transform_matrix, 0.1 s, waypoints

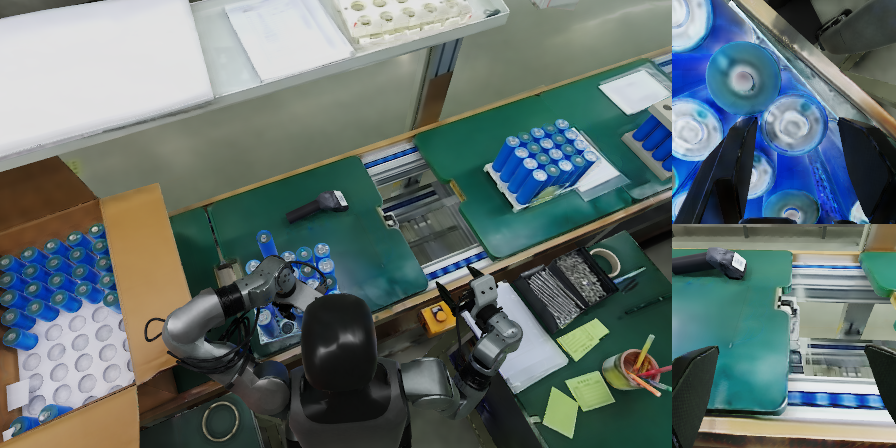R 238 -275 156, 88 38 -28, 38 -92 -3, 82. L 190 94 152, -14 -18 -97, -83 55 2, 47. Camera -89 18 1059, 48 -2 -88, -7 -100 -1
right matrix: 0.272 0.383 0.883 0.238 0.078 -0.923 0.376 -0.275 0.959 -0.033 -0.281 0.156; gripper: 0.082
left matrix: -0.534 -0.833 -0.145 0.190 -0.814 0.553 -0.181 0.094 0.231 0.021 -0.973 0.152; gripper: 0.047

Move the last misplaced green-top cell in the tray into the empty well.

right matrix: 0.272 0.382 0.883 0.238 0.078 -0.923 0.376 -0.275 0.959 -0.033 -0.281 0.156
left matrix: -0.535 -0.834 -0.136 0.201 -0.814 0.551 -0.182 0.081 0.227 0.013 -0.974 0.175
